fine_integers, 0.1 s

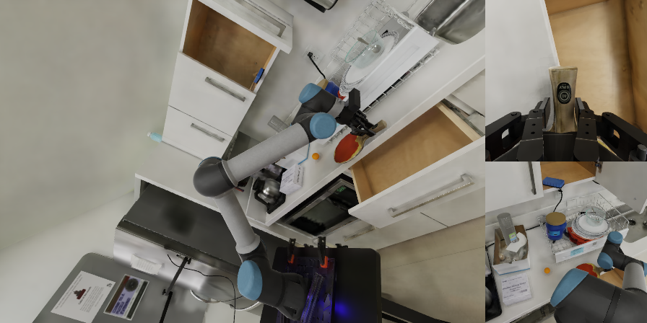R 613 -349 48, 0 0 -100, -100 -4 0, 31. Camera -5 -777 551, 49 86 -16, 30 -34 -89
61288,-34859,4847,-22685,21708,77,3072

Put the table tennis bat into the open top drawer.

59431,-36423,5078,-23323,21031,-68,34
